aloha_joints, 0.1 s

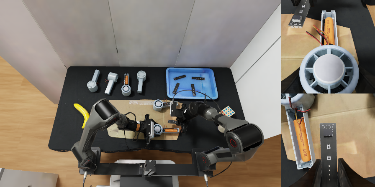R joints 22 86 -35 17 39 -74, 196 -180 71, 0 22 -98, 99 -12 -3, 20. L joints -49 123 -36 44 -54 -5, 158 -64 31, 0 -85 -52, -100 0 0, 59. Camera -110 30 1013, 46 1 -89, 2 -100 0
[-0.855, 2.153, -0.621, 0.775, -0.938, -0.082, 0.59, 0.379, 1.501, -0.609, 0.297, 0.686, -1.285, 0.20]

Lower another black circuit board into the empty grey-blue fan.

[-0.855, 2.153, -0.621, 0.775, -0.938, -0.082, 0.18, 0.446, 1.473, -0.577, 0.318, 0.664, -1.301, 0.14]
